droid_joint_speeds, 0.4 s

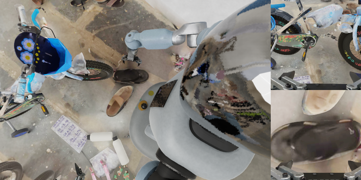R joints -45 59 -7 66 -45 7 -60, 364 -249 164, -2 18 -98, 95 32 4, 104. L joints 105 -64 -85 -115 -23 26 58, 299 447 564, 76 -31 -57, -37 -93 1, 104. Camera 137 94 1313, 9 -16 -98, -88 -48 0

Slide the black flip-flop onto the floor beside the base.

[0.08, 0.09, -0.09, -0.14, -0.09, 0.05, 0.01, 0.00, 0.00, 0.00, 0.00, 0.00, 0.00, 0.00, 0.00, 0.00]
